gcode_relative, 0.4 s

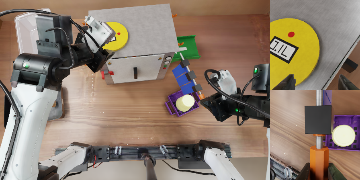R 178 -201 278, 31 38 -87, 43 -87 -23, 15. L 344 119 338, 56 -51 -65, -73 -68 -10, 44. Camera 64 30 783, 30 0 -96, -2 -100 -1

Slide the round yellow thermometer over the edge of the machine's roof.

T1 G91 G1 X31.3 Y-16.6 Z-5.2 A4.5 B4.3 C-9.6 S0.0
T2 G91 G1 X44.8 Y11.3 Z10.6 A-5.0 B6.0 C7.9 S43.5
